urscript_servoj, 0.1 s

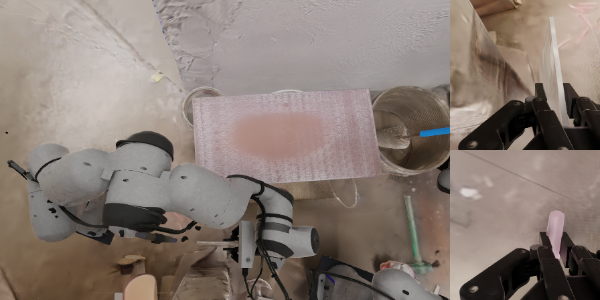R joints -67 70 41 -97 -47 152 -51, 608 -724 5, 22 21 -95, -69 72 0, 17. L joints -59 43 -27 -96 0 96 -11, -3 -24 185, -35 58 -74, 93 30 -21, 26. Camera 120 71 1242, 18 3 -98, 34 -94 4
servoj([-1.1611, 1.2185, 0.7153, -1.6962, -0.8222, 2.6463, -0.8869]) # right
rq_move(206) # right
servoj([-1.0313, 0.7479, -0.4750, -1.6776, -0.0031, 1.6825, -0.1872]) # left
rq_move(180) # left

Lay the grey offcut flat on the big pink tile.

rq_move(255) # right
servoj([-1.0541, 0.8009, -0.4542, -1.6033, 0.0105, 1.6156, -0.2197]) # left
rq_move(205) # left
